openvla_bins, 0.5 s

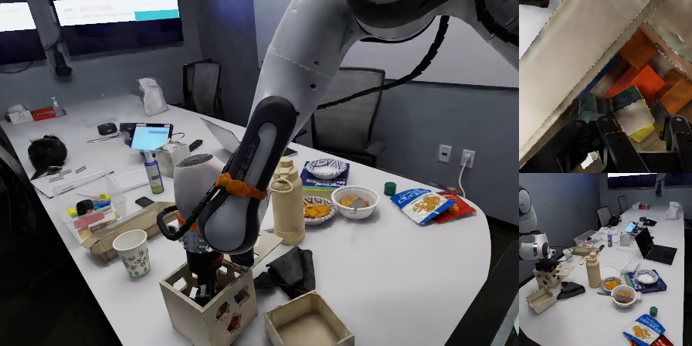R -107 296 701, 4 93 36, 2 36 -93, 40. Camera 613, -10 -90 -43

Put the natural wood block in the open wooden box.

126 111 119 128 128 128 1
